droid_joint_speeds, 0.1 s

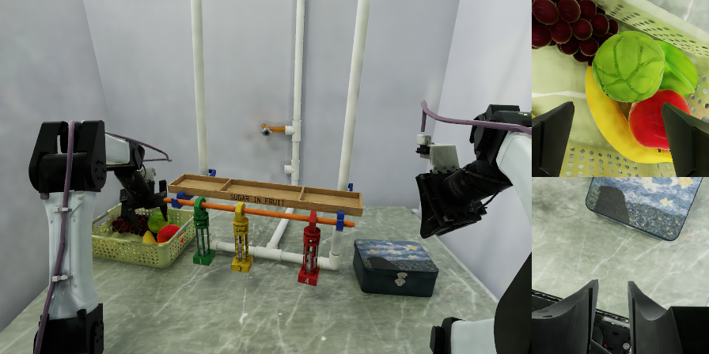R joints -21 48 65 -71 -24 -29, 181 -315 233, 65 19 -74, 29 -96 1, 25. L joints 9 116 92 -39 8 -6, 463 366 86, 49 -4 -87, 22 -96 17, 82. Camera -321 -11 520, 94 3 -35, 3 -100 0

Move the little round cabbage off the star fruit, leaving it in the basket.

[0.00, 0.00, 0.00, 0.00, 0.00, 0.00, 0.71, -0.02, 0.16, 0.04, 0.13, 0.00, -0.03, 0.08]
